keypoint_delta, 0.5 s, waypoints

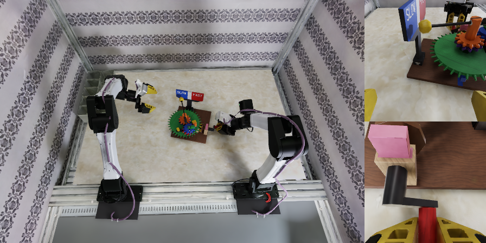R 178 920 493, -71 68 19, 22 -4 97, 15. L -149 825 601, 95 30 -1, -1 1 -100, 89. Camera 957, -1 87 50, 100 1 0

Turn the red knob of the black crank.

R497516479496496496494500487 L500500500500500496500500505
